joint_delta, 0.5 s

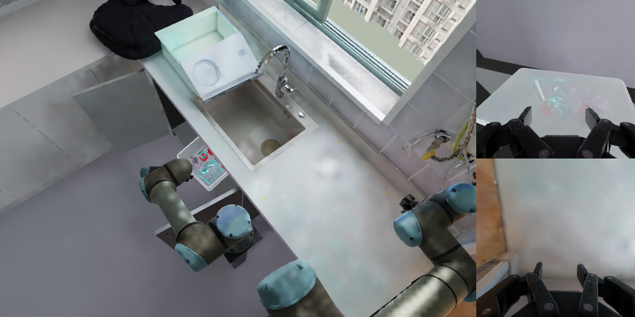R joints 82 -99 115 -116 -89 -8, 470 -141 944, 17 0 -99, 0 100 0, 60. L joints 180 27 38 -139 -137 91, 67 792 122, 73 -19 -66, 1 96 -27, 85. Camera -132 8 1928, 26 34 -91, 80 -60 0

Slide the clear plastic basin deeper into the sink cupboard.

R500500500500500500499 L470514493464492457499
